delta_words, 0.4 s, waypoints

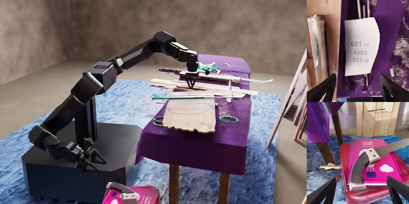R -238 804 1354, 90 37 -24, -25 -1 -97, 74. L 227 605 1941, 0 100 -2, -26 -1 -97, 65. Base. Camera 661, 0 34 94, 100 0 0

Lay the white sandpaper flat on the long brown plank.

R right 0 open 1 L right 2 down 14 near 1 tipaway 0 open 1 B500500500
